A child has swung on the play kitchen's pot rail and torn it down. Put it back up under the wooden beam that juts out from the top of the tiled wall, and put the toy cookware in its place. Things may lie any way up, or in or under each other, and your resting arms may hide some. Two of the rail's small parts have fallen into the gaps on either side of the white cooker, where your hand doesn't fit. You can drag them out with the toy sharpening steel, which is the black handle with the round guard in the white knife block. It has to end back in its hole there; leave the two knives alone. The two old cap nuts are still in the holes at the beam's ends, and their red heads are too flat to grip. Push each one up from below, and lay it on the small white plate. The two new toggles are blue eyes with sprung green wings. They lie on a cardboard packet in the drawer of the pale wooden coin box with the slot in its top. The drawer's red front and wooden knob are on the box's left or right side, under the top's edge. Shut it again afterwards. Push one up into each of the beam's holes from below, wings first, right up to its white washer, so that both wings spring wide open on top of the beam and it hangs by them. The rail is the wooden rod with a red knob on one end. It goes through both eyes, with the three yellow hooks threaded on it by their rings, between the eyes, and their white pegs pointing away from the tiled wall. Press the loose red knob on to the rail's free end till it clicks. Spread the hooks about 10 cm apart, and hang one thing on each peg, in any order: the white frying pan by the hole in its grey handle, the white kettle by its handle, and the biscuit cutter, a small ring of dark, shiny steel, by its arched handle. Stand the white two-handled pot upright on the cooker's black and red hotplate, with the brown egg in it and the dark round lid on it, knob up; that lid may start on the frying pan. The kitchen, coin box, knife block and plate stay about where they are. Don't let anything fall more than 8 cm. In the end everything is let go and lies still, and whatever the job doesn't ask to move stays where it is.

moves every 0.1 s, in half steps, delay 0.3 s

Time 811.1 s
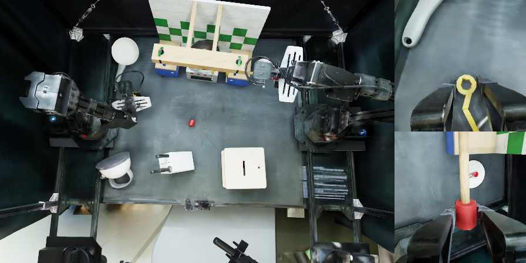C580 R560690329488592536509465593023 L428757341491565575599498513023

L490506501
L488508500
L487506502500496504490
L487506502500496504490
L488506500
L488506500500496504490
L488506500500496504490
L487506502500496504490
L493470501501498503490
L498432499502498501490
L528418504510504482490
L555420507518510467490
L570434509525516459490
L577444510528520456490
L578448508527522455490
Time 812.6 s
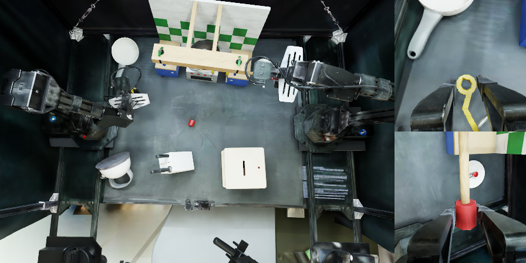C580 R560690329488592536509465593023 L432744341501562579599488509023

L579448506527526455490
L575448509524524456490
L572446510524524456490
L571442507524524456490
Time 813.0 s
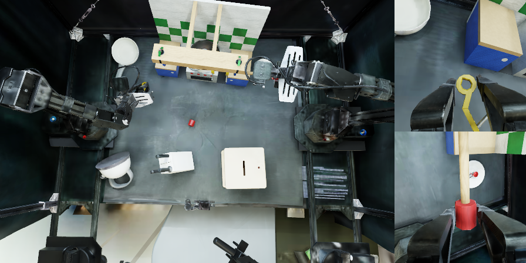C580 R560690329488592536509465593023 L445734343525547585592461495023

L572442505524526456490
L573438504524526456490
L576436503524526456490
L572434501522526455490
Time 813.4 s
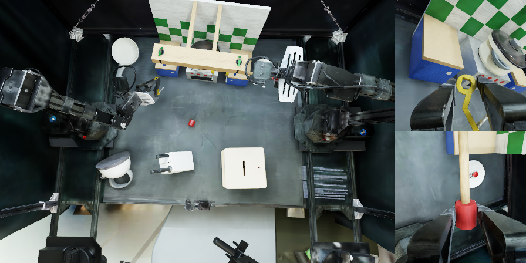C580 R560690329488592536509465593023 L462720343553520582569433472023

L568434501520526454490
L558432502520526454490
L550428504519528453490
L533430511518526455490
